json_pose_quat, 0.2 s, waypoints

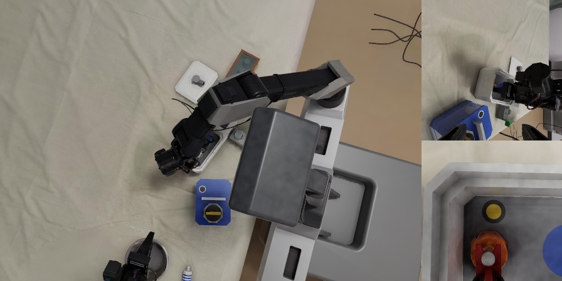R 320 -32 71, 0 1 -100, -31 -95 -1, 4. L 346 219 274, 1 -76 -64, -1 -64 76, 45. Camera 235 71 1062, 5 -17 -98, -96 -28 0
{"right": {"position": [0.320, -0.032, 0.071], "rotation": [0.003, -0.988, 0.157, -0.001], "gripper": 0.004}, "left": {"position": [0.346, 0.219, 0.274], "rotation": [0.422, 0.907, -0.003, 0.004], "gripper": 0.045}}

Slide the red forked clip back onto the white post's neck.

{"right": {"position": [0.318, -0.032, 0.071], "rotation": [-0.001, -0.988, 0.156, -0.001], "gripper": 0.019}, "left": {"gripper": 0.046}}
